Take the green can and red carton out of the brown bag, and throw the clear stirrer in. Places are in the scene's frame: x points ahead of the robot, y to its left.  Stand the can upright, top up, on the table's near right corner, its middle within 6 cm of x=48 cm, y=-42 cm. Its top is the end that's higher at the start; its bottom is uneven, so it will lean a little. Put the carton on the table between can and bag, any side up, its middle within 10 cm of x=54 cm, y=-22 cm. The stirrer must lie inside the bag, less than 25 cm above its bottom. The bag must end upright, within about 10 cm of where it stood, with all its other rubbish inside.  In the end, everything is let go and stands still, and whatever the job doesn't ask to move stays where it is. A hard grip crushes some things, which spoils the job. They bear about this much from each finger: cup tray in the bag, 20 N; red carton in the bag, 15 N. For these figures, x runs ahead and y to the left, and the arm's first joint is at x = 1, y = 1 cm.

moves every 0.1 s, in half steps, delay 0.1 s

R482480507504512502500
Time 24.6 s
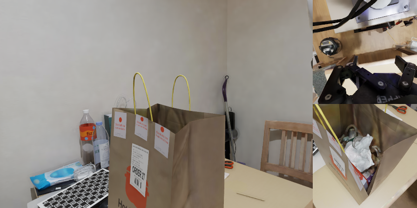C508 R596544348514598489410509458088e635450249

R466460514508522506500
R432424527515544511500
R406394536520558513500
R385372544526572516500
R377360547526578516500
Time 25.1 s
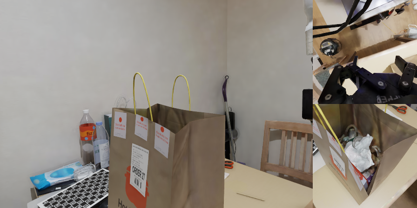C508 R587535352508600495403506477088e633450248

R373370552525582517500
R371382558524584519500
R362406567522582520500
R356426577519580521500
R348452585515576522494
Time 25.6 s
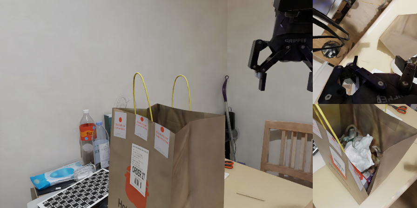C508 R561512362497599516405492531088e625448250

R341470591511570524494
R336492597509566525492
R335508599508562527500
R337518600506560527494
R343522598507558525500
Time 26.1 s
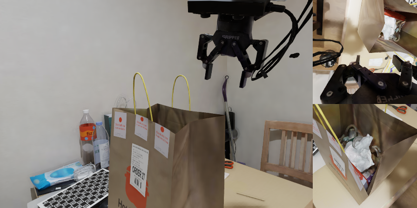C508 R532510377490595528428474564079e612443263

R366518588507550520495
R388514578505542518500
R428504556502528512500
R460498537501516507500
R481492524501508503500
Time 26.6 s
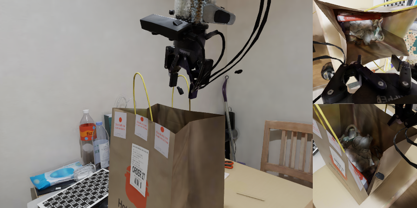C508 R514514388488594533447466578074e604441279

R491490516
R495490511
R499492508
R499494506
R500498504
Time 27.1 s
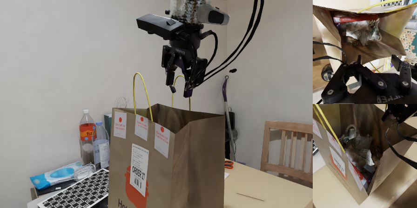C508 R513513390488593534448465578074e603441281

hold
hold
hold
hold
hold
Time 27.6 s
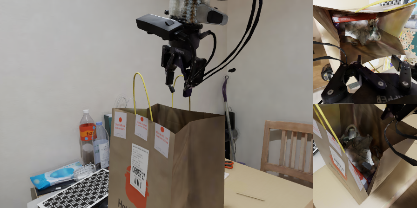C508 R513513390488593534449465578074e603441282

R503500497
hold
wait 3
R497504501499486493495
R495508502499472487495
R488516508500448476487
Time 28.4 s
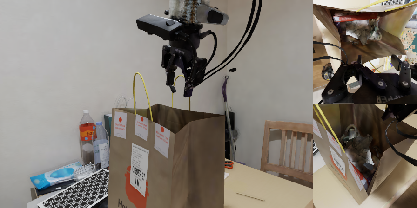C508 R513513390490594534445466577069e603441283

R482524512498430469491
R477532514494420463483
R474536515492414462490
R470540515489414465482
R470542515488414467491
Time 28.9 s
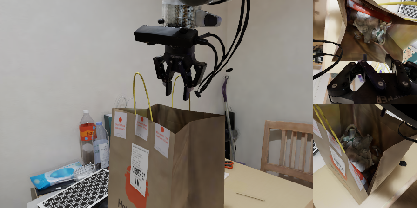C508 R512517392497595530415481549049e602441290

R470544515487416468482
R470544515487418470490
R470550515486420472486
R470554515485420474495
R471560516484422476500
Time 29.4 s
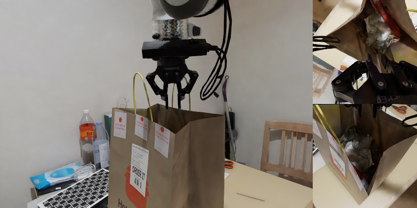C508 R510524395503597524400503503027e599444302

R471566516484424476500
R472570514485430478500
R472574514486434481500
R473578512487442484500
R473580512487448486500
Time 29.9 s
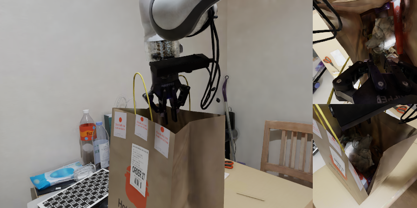C508 R507537398509598518410516459025e596449315

R474580510488456488500
R473580508490460489500
R472576505491466492510
R471574503490472493510
R471570503488476497540
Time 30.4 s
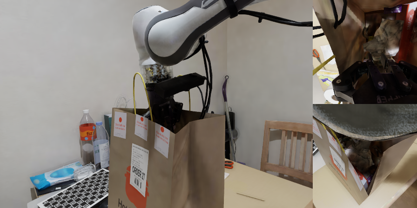C508 R505549400512598515421518442031e593454324

R473566506487480499535
R478548506492484499534
R483532504496488500524
R487516501498490499515
R489508500500490500505
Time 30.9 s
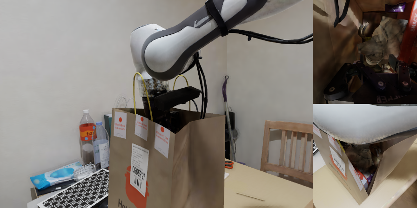C508 R503558401512599509425515435070e591459330

R490506498501492498500
R490506498501492498500
R493506497500494500500
R494506498
R497504501
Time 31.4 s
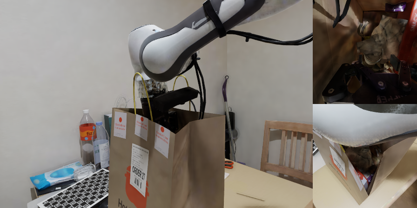C508 R502558400512599510427516433070e590459330

R499504502
hold
hold
R496500498
hold
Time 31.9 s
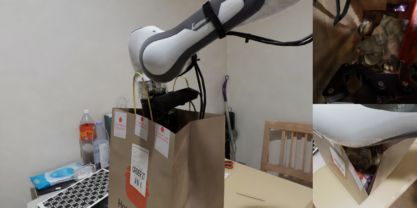C508 R502559401512599510428516433070e590459330

hold
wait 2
R501510498500500500500
R503520499503498499500
R504528500
R506534501503496497500
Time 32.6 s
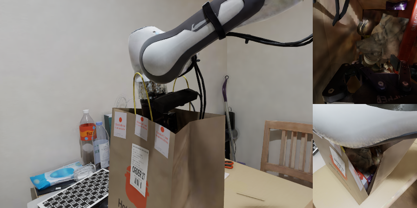C508 R501560401511599510428515432070e590460330

R509536504506496496500
R509536504507496494500
R509534504509496495500
R509534504509496495500
R509524504506498496500
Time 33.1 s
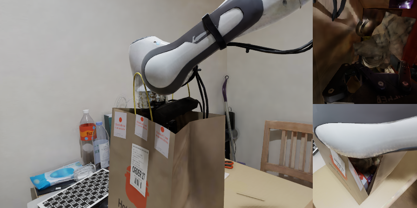C508 R502566401512599511430517430070e589461332

R507514503506500496500
R507506503505500498470
R506502502505500498470
R506502502505500498473
R507502503506500496483
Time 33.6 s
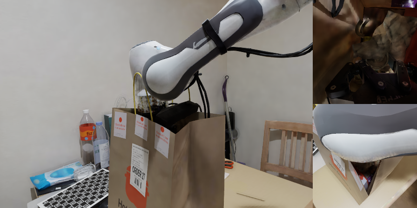C508 R502568401512599512431517430054e588461332

R506502501505502498487
R506502501503502497487
R507500499503502499487
R506500501
R506498501
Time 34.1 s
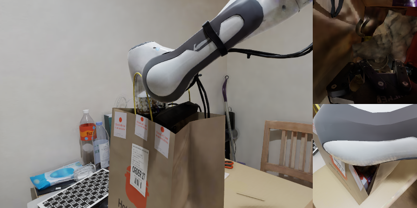C508 R502568401513598514431519430053e588461332

R506498501
R504498500
R503498499
R501500498
hold
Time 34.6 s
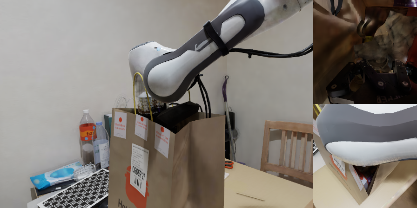C508 R503568402513598514430519431053e588461331

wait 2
R498486495497502501490
R498472490497504503490
R498458488495506502490
R499444487496508500490
R504434485495510496490
R507428483496510494490
R507420483496512494490
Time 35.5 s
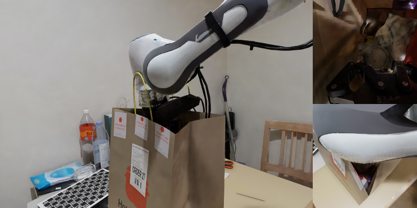C508 R504561402515598516429522434053e589458328

R505416483498514495490
R502410479494518499490
R500406476492520503490
R501400472489512506490
R504394471488506508490
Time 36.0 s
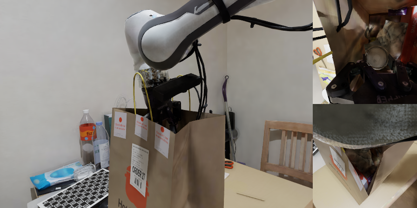C508 R506548400519597516424525440053e590455323

R504388465487498510490
R505380463485492509490
R507372459485486509490
R507366457483484510490
R511360455483482510490
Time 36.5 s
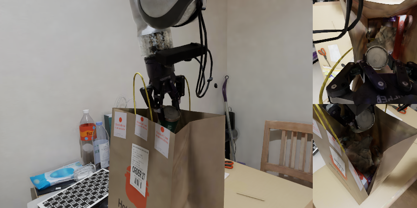C508 R508526395515598513423520439053e594449314

R513354455480480511490
R517352455481474509490
R522352455483470510490
R520370459483468508490
R518386462484470506490
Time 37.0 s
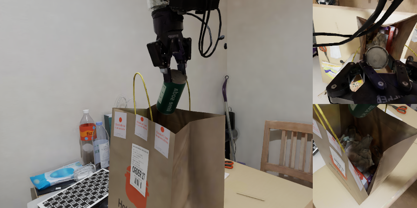C508 R513502389511599510429515431053e597445306

R507426473487476505490
R499458482487482505490
R491484490487488505490
R491494492487490505490
R490494493489492506490
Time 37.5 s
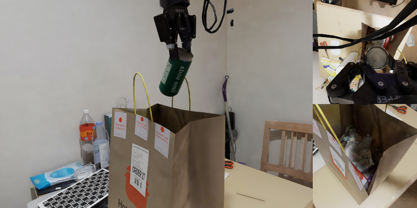C508 R516491386510599510435514425053e599444303

R488494493489492506490
R489494495491494505490
R490496498492496503490
R491498501
R495500502
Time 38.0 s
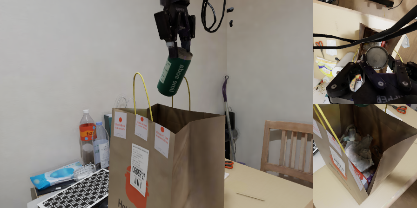C508 R515491385508600506437509423053e598444304

hold
hold
hold
hold
hold
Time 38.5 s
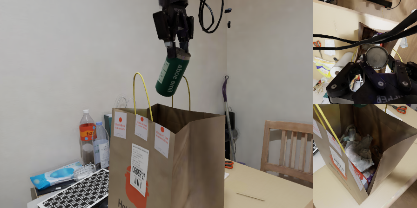C508 R514491385507600504437507422053e598445305

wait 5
R528492490499498497490
R555486482495494496490
R603478473489488495490
R641474467485482496490
R675486477482478492490
R695500488481476489490
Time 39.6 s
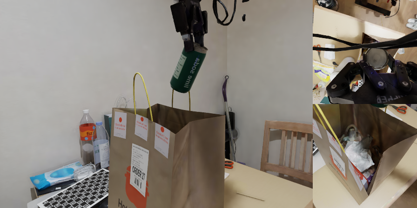C508 R530486382510599497443503418053e601443300

R696532515483476484490
R689560536485474480490
R676584563486474477490
R670600582490474474490
R659606597491474475490
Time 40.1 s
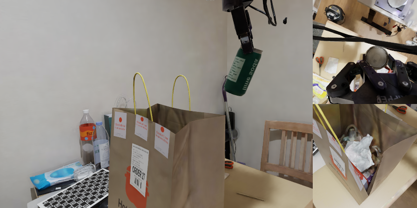C508 R562492387521597488454500411053e606441294

R652608607493474475490
R644614610493472475490
R639620612493472475490
R629630610492472477490
R619636608492472477490
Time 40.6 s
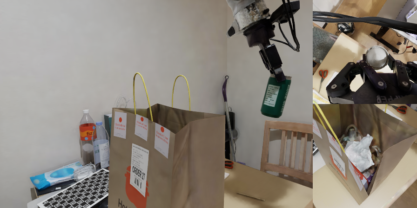C508 R594514407539591486468499405053e608443305

R606644602492472479490
R596650600492472479490
R585656595493472480490
R579662595493474482490
R573666593493474482490
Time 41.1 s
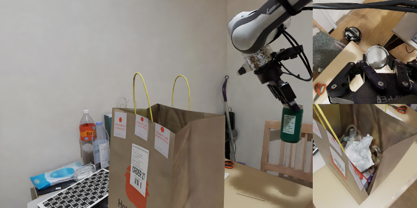C508 R613540423552584487480497402053e610449322

R571668594493474482490
R568666595493472482490
R565666598493472482490
R552654588495478487490
R538646578496482489490
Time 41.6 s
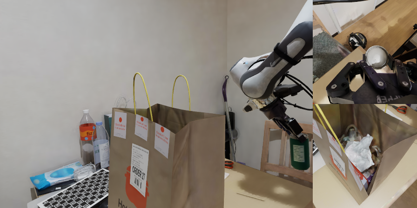C508 R627567434562578489491493401053e611460337

R521632561499486493490
R506622551500488496490
R496598540502492496490
R493576532504494495490
R492556529506494496490
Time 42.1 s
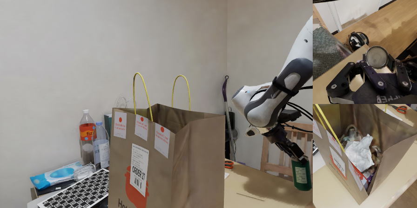C508 R632591439564576488495489401053e612472350

R491544527508494497490
R492530525508494497490
R492522523506494496490
R491516520506494496490
R492516518505496498490
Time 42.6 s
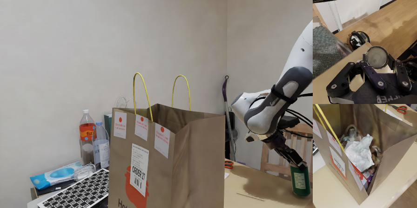C508 R632594441564576489496489401053e612476352

R492516518505496498527
R492516518505496498527
R491516516505496498527
R494512508503496497518
R498504506501498498508
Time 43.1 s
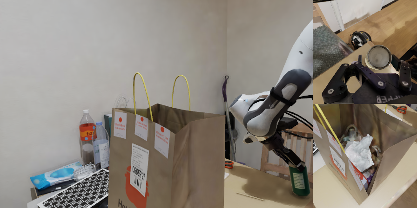C508 R631597443565575492497492400081e611477353

hold
R502494501
R503494499
R502496496
R501498494
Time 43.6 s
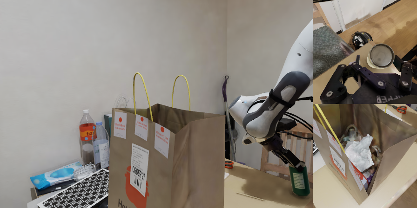C508 R631597443566575492498492400080e610477353

R501498494
R501498494
R501498494
R501498494
R501498494
R501498494
R501498494
R501498494
R501498494
R500498496
R500498496
R499496497
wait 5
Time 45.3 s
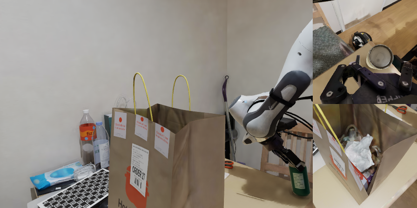C508 R631596443566575492498492400080e610476352

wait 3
R486478498
R472454499
R449436498503504503500
R432426497503506508500
R417444495510520522491
R411466494515532535491
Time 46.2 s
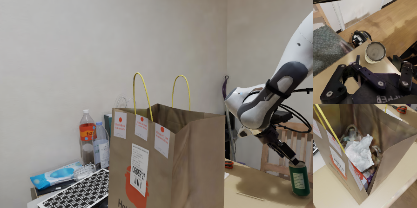C508 R624588442563577492496493400079e610473350

R410490496520542544486
R410506501525548548493
R410516507528550551487
R407520504530550552493
R410522502528552551487
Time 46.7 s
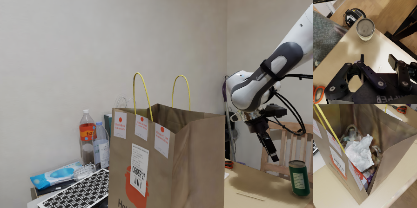C508 R604586441533594489470499405056e612468346

R411524499528552551493
R416534497526548546488
R422546495523544543494
R431572492515530526489
R438592493509520515494
